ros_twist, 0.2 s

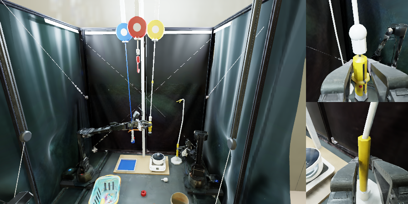R 305 -345 165, 70 71 -8, 71 -70 -3, 18. L 105 -78 514, 40 -92 -2, -92 -40 0, 20. Camera -999 -168 1026, 96 6 -28, 6 -100 1

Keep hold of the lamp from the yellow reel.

right_twist: {linear: {x: 0.012, y: 0.010, z: -0.027}, angular: {x: 0.00, y: 0.00, z: 0.00}}
right_gripper: {position: 0.000}
left_twist: {linear: {x: 0.000, y: 0.000, z: 0.000}, angular: {x: 0.00, y: 0.00, z: 0.00}}
left_gripper: {position: 0.000}
